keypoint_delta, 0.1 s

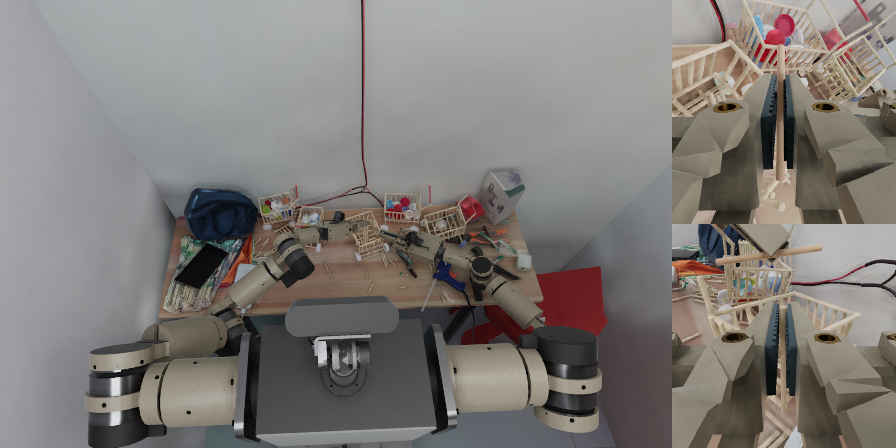R 137 1133 657, -84 24 49, 49 -7 87, 3. L 63 1104 681, 69 52 50, 72 -54 -44, 4. Camera 1267, -1 85 52, 100 2 0

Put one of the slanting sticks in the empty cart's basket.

R500500500502499504498500496 L508504502489507508494503501
